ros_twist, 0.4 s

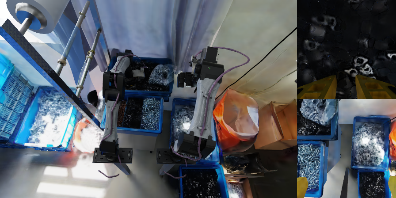R 276 -219 299, 45 1 -89, -2 -100 -2, 94. L 484 99 8, 2 -13 -99, -98 -19 0, 22. Camera -172 -11 926, 50 -1 -87, 1 -100 1

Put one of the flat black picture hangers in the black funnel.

right_twist: {linear: {x: 0.000, y: 0.000, z: 0.000}, angular: {x: 0.00, y: 0.00, z: 0.00}}
right_gripper: {position: 0.094}
left_twist: {linear: {x: -0.001, y: 0.000, z: -0.002}, angular: {x: 0.00, y: 0.00, z: 0.00}}
left_gripper: {position: 0.023}
